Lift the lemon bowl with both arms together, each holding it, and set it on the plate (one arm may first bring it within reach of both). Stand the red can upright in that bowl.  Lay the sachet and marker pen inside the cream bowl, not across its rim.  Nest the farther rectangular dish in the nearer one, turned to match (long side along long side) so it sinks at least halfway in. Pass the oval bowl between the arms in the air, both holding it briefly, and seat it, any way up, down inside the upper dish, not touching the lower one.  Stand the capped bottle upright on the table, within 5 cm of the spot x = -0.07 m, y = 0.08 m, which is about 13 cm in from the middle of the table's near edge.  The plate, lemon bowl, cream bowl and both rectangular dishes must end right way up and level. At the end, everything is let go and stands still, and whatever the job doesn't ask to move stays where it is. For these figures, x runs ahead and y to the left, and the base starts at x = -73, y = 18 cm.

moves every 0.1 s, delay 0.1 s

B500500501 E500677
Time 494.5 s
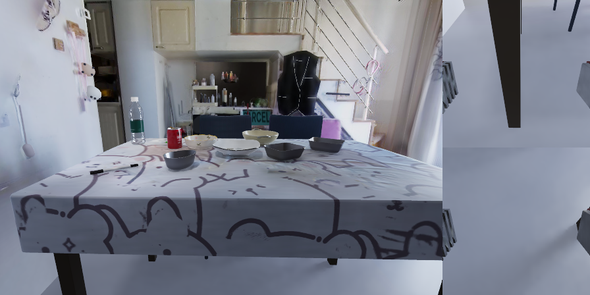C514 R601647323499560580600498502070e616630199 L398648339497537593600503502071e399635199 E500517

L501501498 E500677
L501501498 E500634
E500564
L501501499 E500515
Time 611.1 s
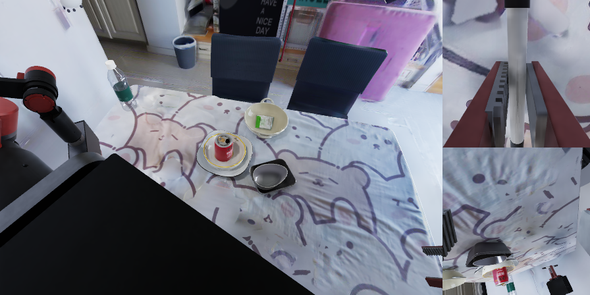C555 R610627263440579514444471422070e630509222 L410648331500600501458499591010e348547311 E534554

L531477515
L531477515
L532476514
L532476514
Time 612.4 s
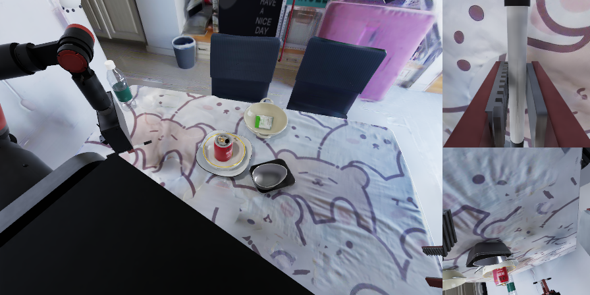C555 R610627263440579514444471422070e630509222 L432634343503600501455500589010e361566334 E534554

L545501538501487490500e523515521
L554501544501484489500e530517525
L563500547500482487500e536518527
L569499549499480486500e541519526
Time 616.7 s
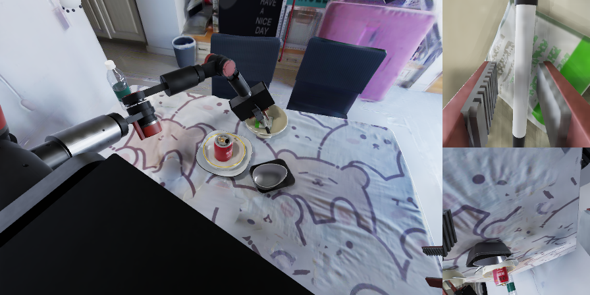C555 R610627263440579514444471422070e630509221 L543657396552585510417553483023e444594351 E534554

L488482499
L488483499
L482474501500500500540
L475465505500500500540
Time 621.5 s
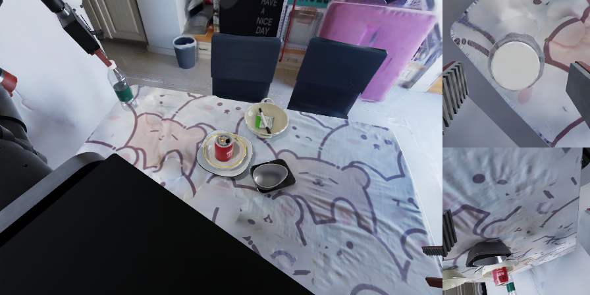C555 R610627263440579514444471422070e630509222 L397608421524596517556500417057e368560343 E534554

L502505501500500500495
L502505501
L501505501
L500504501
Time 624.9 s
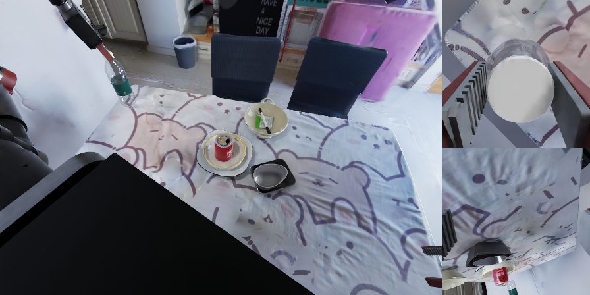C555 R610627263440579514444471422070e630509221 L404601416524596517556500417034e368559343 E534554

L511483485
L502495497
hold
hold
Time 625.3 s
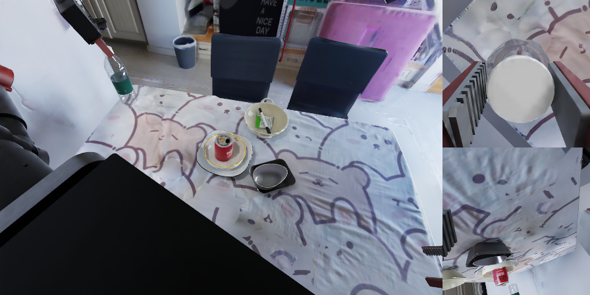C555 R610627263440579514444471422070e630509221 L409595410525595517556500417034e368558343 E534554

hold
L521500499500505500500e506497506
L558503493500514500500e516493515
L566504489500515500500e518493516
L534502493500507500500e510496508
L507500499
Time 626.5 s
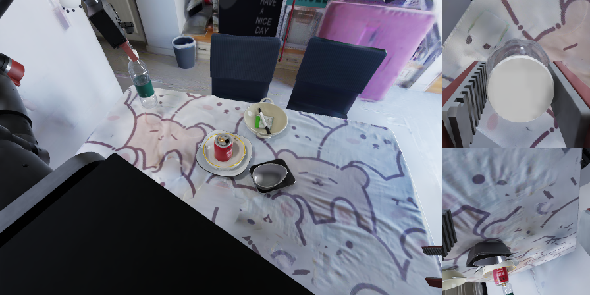C555 R610627263440579514444471422070e630509222 L432595407528595513539501408034e374555348 E534554

L615472470511531494500e537477523
L634470442512538493500e547469524
L636474410511543493500e555460521
L621484379508544496500e561453514
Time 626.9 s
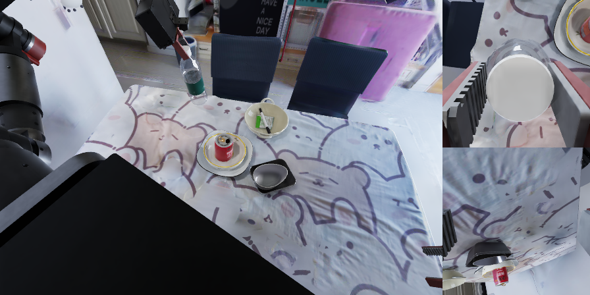C555 R610627263440579514444471422070e630509221 L482585390543590511492516402034e391545357 E534554

L593499357505543499500e565447506
L556517350501541503500e564446495
L519531359499535508500e561446485
L490539378498527512500e557450478
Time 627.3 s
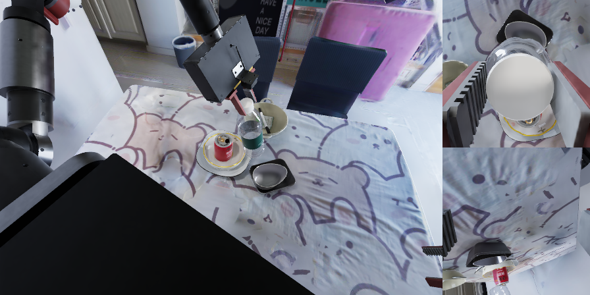C555 R610627263440579514444471422070e630509221 L516587331542590488436520425034e416524358 E534554

L472541403498520514500e549457474
L465537430498514513500e539466473
L467528455499508510500e527475478
L479516477500504506500e516486486
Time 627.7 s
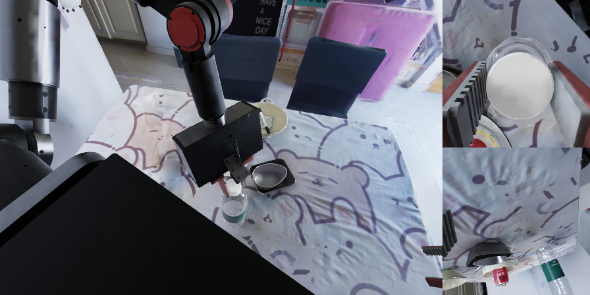C555 R610627263440579514444471422070e630509222 L505603293520595476416504445033e435508349 E534554

L492506492e507495494
hold
hold
hold
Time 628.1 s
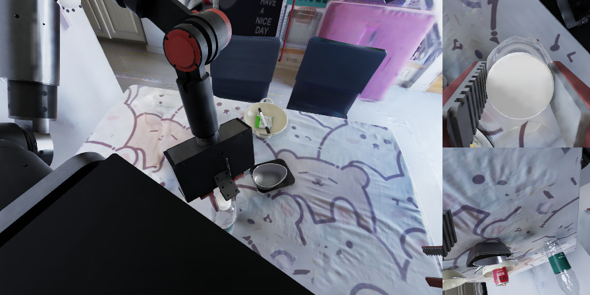C555 R610627263440579514444471422070e630509222 L502606289516596475415501448033e438505346 E534554

hold
L501506500
L501512500
L500514500
L500514500
L500509500
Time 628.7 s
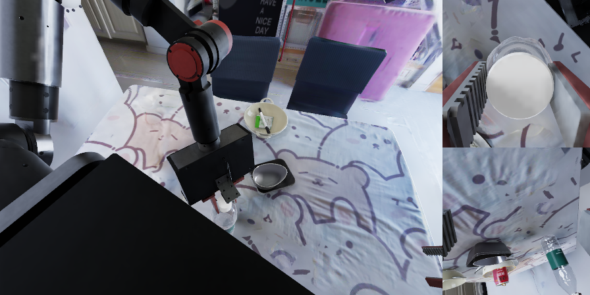C555 R610627263440579514444471422070e630509222 L502611289517596476415501447033e440506346 E534554

L500506500
L500506500
L500505500
L500504500
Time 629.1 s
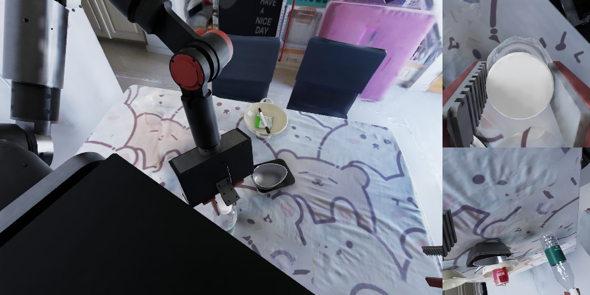C555 R610627263440579514444471422070e630509221 L502613289517596476415501447033e442507347 E534554

L500502500500499501528
L500500500500499501528
L500500500500500500519
L500500500500500500507
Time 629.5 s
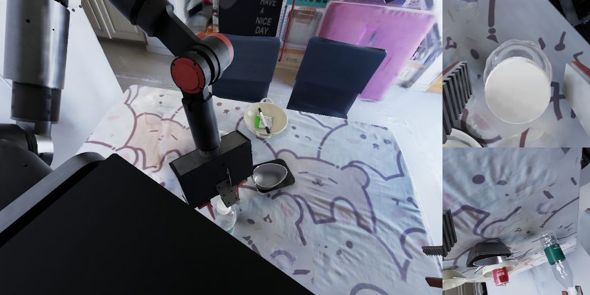C555 R610627263440579514444471422070e630509221 L502614289516596475415501447057e443507346 E534554

hold
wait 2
L498492502
L497483504
L497479505
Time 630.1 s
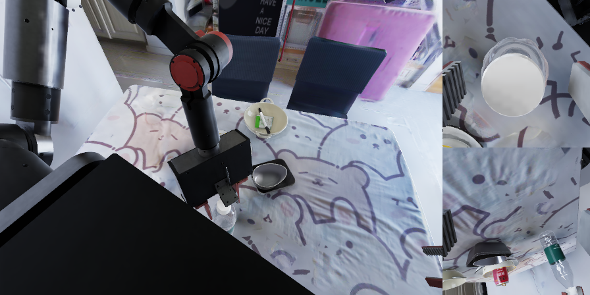C555 R610627263440579514444471422070e630509221 L501613289515596475415500447060e441507347 E534554

L497479506
L499473504500500499510
L500467501500500499510
L500464500
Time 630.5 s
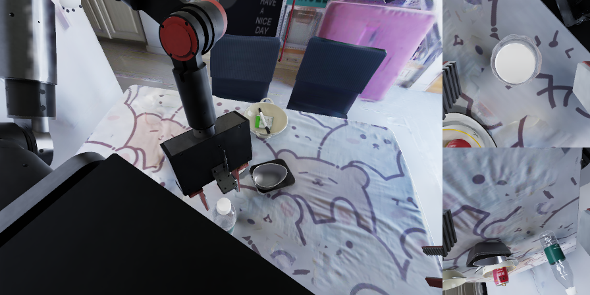C555 R610627263440579514444471422070e630509221 L500602291516596475415500447068e434504346 E534554

L500464500
L500480500
L500495500
hold
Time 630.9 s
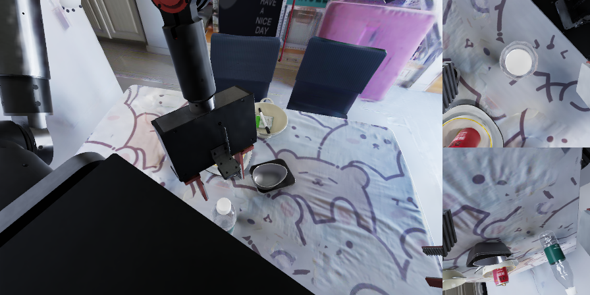C555 R610627263440579514444471422070e630509221 L501591291517595476415501447070e429501344 E534554

hold
hold
hold
hold
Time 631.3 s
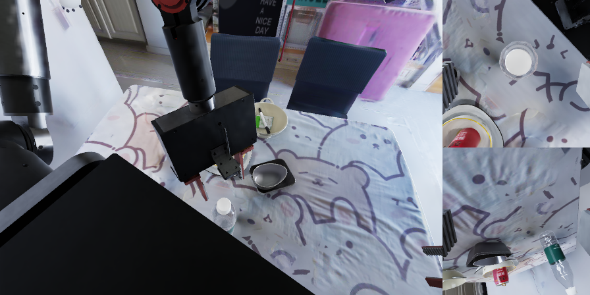C555 R610627263440579514444471422070e630509221 L501591291517595476415501447070e429501344 E534554

hold
hold
hold
hold
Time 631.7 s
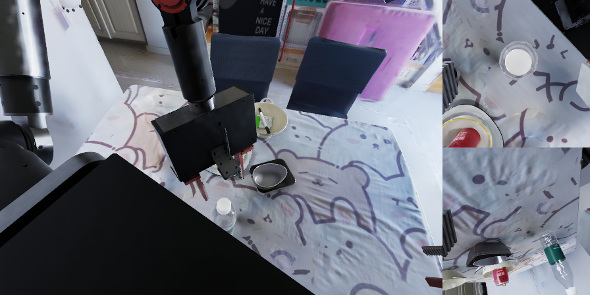C555 R610627263440579514444471422070e630509221 L501591291517595476415501447070e429501344 E534554

hold
hold
hold
hold
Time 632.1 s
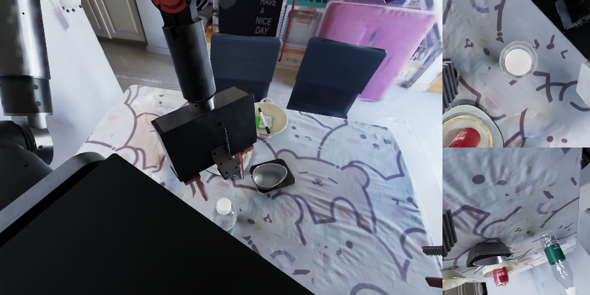C555 R610627263440579514444471422070e630509221 L501591291517595476415501447070e429501344 E534554

done
